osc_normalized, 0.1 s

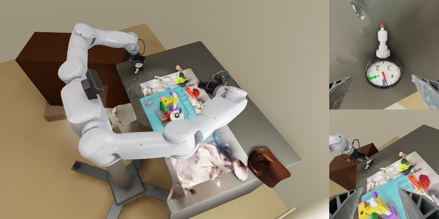R 558 -20 330, 1 88 -48, 83 -27 -48, 47. L 410 564 60, 18 19 -97, -73 69 0, 82. Camera 68 -577 1118, 26 51 -82, 89 -45 0

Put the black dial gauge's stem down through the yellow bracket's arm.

[0.000, 0.000, 0.000, 0.000, 0.000, 0.000, -0.16, 0.002, 0.003, -0.006, 0.000, 0.000, 0.000, -1.00]
